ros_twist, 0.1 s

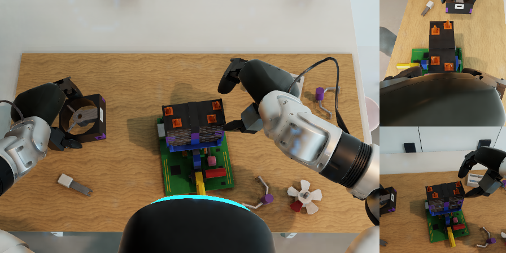R 326 -25 159, -13 65 -75, 98 20 0, 55, tips -32 50 137, -33 114 128, -56 40 57. L 322 234 64, 8 -44 -89, 99 17 0, 75, tips 10 40 133, 9 128 136, 43 42 57. Camera 0 0 859, 38 4 -92, 9 -100 -1

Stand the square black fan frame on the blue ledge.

right_twist: {linear: {x: 0.000, y: 0.000, z: 0.000}, angular: {x: 0.00, y: 0.00, z: 0.00}}
right_gripper: {position: 0.061}
right_thumb: {thumb_x: 0.000, thumb_y: 0.000, thumb_z: 0.000}
right_index: {index_x: 0.000, index_y: 0.000, index_z: 0.000}
right_middle: {middle_x: 0.000, middle_y: 0.000, middle_z: 0.000}
left_twist: {linear: {x: -0.058, y: -0.087, z: 0.022}, angular: {x: -0.34, y: -0.14, z: -0.33}}
left_gripper: {position: 0.030}
left_thumb: {thumb_x: 0.000, thumb_y: 0.000, thumb_z: 0.000}
left_index: {index_x: 0.000, index_y: 0.000, index_z: 0.000}
left_middle: {middle_x: 0.000, middle_y: 0.000, middle_z: 0.000}
